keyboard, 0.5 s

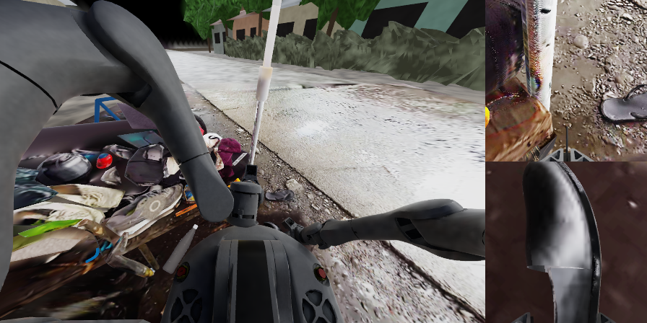R 239 909 327, -22 93 30, 80 -1 60, 38. L 37 505 384, 11 75 66, 99 0 -16, 1. Base. Camera 966, 0 66 75, 100 0 0

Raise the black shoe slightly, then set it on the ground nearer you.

R> f3 x11 L> a23 w32 i3 q11 x1
